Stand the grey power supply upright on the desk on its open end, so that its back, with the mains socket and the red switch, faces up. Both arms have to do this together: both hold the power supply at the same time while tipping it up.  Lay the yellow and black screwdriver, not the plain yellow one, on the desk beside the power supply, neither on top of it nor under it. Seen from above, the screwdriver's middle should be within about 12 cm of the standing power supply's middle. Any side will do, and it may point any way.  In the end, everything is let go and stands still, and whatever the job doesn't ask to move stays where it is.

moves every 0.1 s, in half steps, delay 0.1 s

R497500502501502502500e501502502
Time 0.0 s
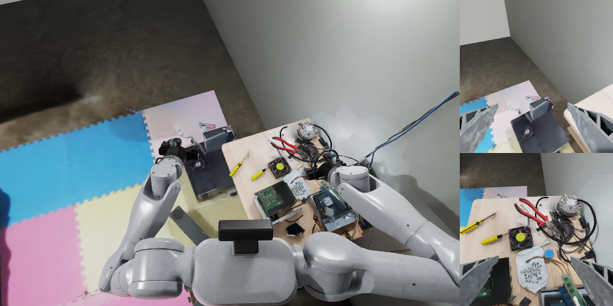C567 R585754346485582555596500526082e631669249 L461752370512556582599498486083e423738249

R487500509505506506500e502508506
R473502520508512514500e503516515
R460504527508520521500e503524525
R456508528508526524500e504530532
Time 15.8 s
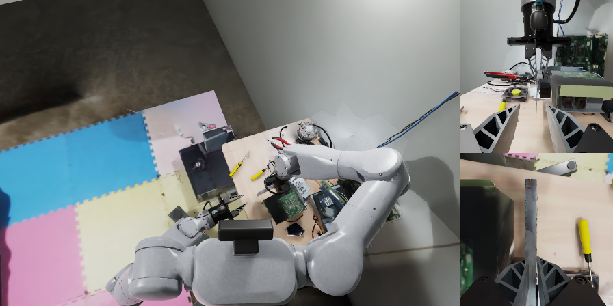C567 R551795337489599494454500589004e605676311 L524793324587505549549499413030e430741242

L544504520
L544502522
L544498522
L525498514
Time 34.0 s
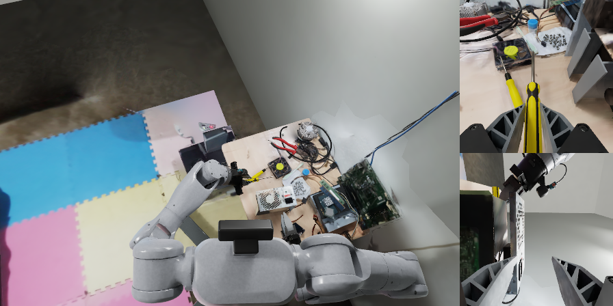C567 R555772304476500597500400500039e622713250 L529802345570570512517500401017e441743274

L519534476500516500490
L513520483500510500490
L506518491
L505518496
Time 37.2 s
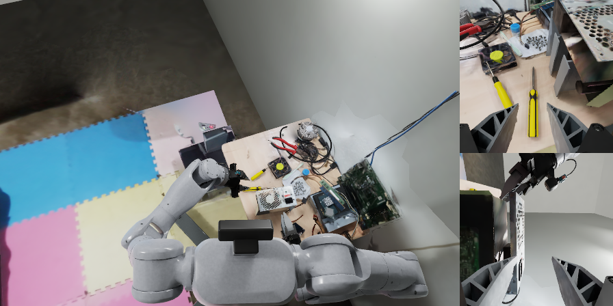C567 R555772304476500597500400500039e622713250 L526796340571571505507500400033e435741275

L496500501
hold
hold
hold
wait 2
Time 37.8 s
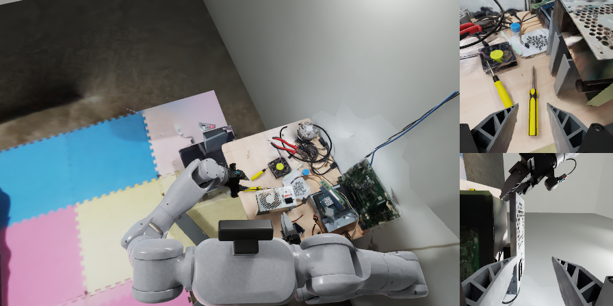C567 R555772304476500597500400500039e622713250 L525796340571571505507500400033e435741275

hold
hold
hold
hold
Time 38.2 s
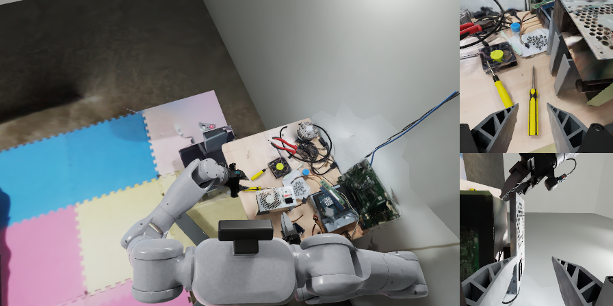C567 R555772304476500597500400500039e622713250 L525796340571571505507500400033e435741275

hold
hold
hold
hold
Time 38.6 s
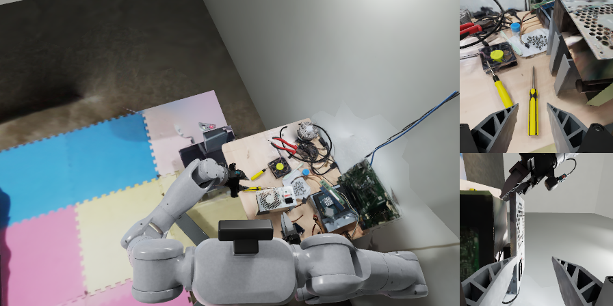C567 R555772304476500597500400500039e622713250 L525796340571571505507500400033e435741275

done
